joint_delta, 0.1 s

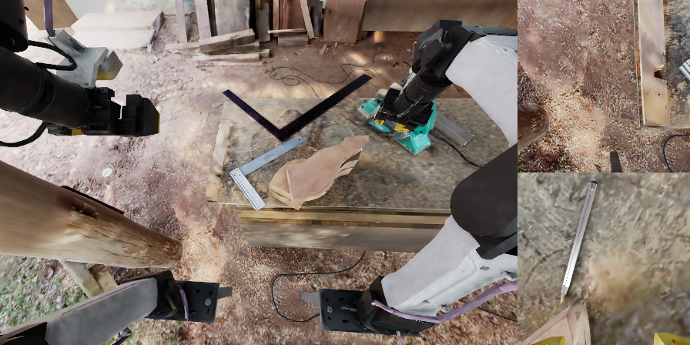R joints -10 111 104 -62 7 18, 438 -325 170, 32 -18 -93, -49 -87 0, 36. L joints 13 76 98 -83 7 10, 274 270 309, 48 -1 -88, 1 -100 2, 94. Camera 40 9 545, 52 5 -85, 5 -100 -3

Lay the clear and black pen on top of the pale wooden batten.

R507585583500528564496
